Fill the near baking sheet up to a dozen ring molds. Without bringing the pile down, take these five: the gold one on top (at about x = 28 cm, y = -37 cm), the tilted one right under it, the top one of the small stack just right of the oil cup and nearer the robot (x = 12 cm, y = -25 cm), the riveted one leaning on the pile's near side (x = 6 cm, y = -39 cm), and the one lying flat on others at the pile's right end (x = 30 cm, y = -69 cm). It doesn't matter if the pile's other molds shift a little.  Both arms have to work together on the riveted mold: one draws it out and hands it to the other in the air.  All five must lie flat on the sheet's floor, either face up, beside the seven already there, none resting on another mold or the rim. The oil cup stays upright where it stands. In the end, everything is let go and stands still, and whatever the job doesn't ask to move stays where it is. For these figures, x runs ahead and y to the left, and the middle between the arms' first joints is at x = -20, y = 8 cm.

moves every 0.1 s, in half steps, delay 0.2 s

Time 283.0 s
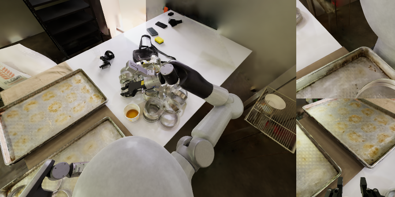C558 R465632342412547500500500600029e595629322 L457688259571569510514501401005e391625178

L502502496
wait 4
L504512500
L508526501
L512544501
L512556501
L506544501
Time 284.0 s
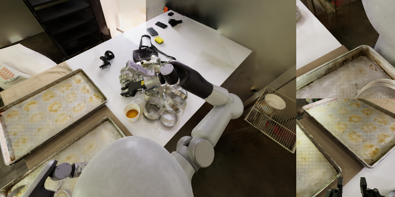C558 R465632342412547500500500600029e595629322 L458691259571569511514501401005e391626178

L502528498
L500512502500500500514
L500504500500500500512
L500504500500500502509
Le499490508
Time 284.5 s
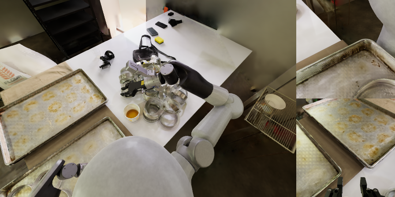C558 R465632342412547500500500600029e595629322 L460699259572569510514500401014e390628181

Le499490508
hold
hold
hold
L498490502
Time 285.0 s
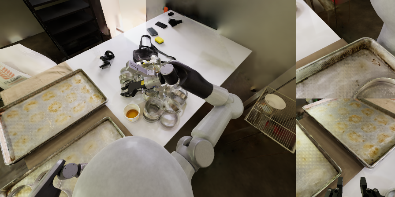C558 R465632342412547500500500600029e595629322 L459699259571570510514500401015e390627181

L498482502
L490464499
L484450498
L466432497508496503500
L454420493512494503500
L432414493516490504500
